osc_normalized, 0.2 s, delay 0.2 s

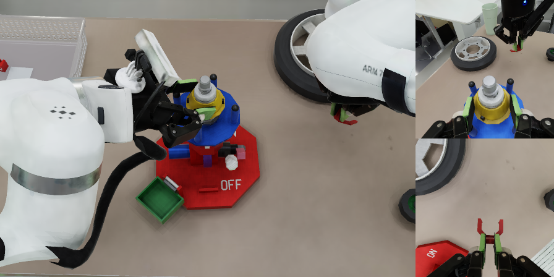R 424 -225 152, -9 -12 -99, -76 -64 15, 11. L 390 17 236, 43 -75 -50, -87 -49 -1, 51. Camera -13 -8 861, 47 2 -88, 2 -100 -1

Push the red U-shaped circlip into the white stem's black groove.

[-0.035, 0.069, 0.101, 0.111, -0.022, 0.310, 0.99, 0.000, 0.000, 0.000, 0.000, 0.000, 0.000, 0.73]
